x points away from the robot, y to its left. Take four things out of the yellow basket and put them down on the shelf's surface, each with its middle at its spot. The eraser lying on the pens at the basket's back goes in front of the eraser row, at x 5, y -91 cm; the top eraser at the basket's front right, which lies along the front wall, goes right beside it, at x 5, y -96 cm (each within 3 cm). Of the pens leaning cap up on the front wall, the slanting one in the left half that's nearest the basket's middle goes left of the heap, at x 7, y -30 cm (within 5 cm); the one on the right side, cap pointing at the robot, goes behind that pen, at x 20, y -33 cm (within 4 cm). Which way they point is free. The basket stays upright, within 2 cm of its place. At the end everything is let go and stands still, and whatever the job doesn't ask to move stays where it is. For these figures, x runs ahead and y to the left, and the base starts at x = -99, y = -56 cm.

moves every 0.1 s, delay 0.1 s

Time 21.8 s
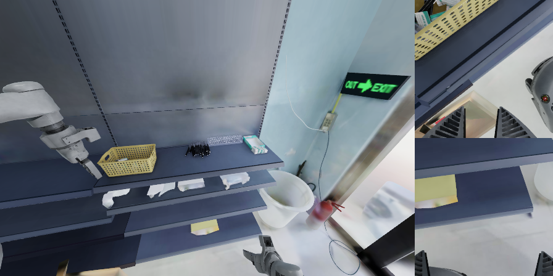C530 R564719318502587550600498500119e553603204 L373611353506599509588500452035e381513268 E500530

B519511495
B519511495
B519511496
B519511496
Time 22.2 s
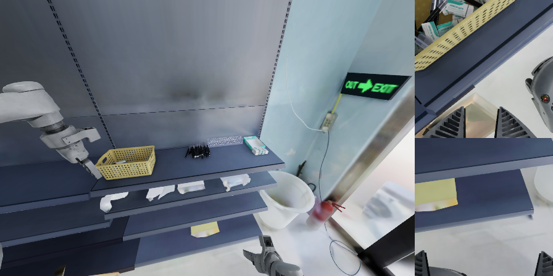C530 R564715319502587550600498500119e553599205 L373607354506599509588500452035e382508269 E500530

B519510495
B519510495
B519510495
B519511495
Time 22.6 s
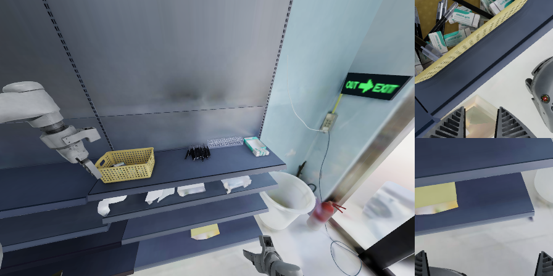C531 R564721320502587550600498500119e553606206 L373613355506599509588500452035e382515270 E500530

B519511495
B519511496
B519511495
B519511496
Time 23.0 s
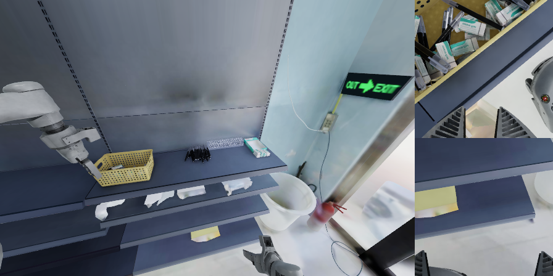C530 R567717320501587550600498500119e556602206 L375609354506599509588500452035e384511269 E500530

B519511495
B519511495
B519511495
B519511495
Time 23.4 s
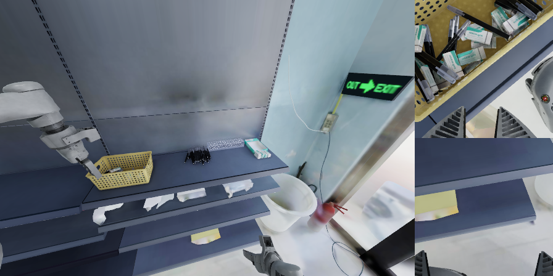C530 R565717321502587550600498500119e554601207 L373609355506599509588500452035e382511270 E500530

B519511496
B519511496
B519510495
B519510495
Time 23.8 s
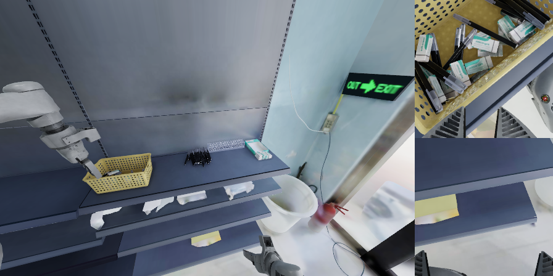C531 R565719320501587550600498501119e554603206 L373611353505599509588500453035e382512268 E500530

B519510495
B519511495
B519511496
B519511496
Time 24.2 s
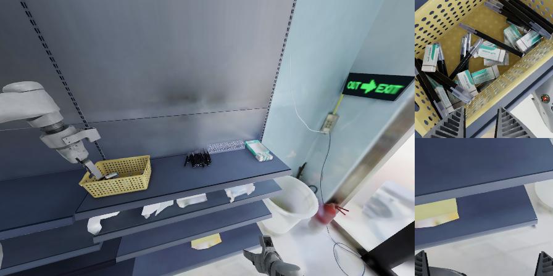C531 R563719319501587550600498500119e552603205 L372611353506599509588500452035e381513268 E500530

B519511495
B519511495
B519511495
B519511495
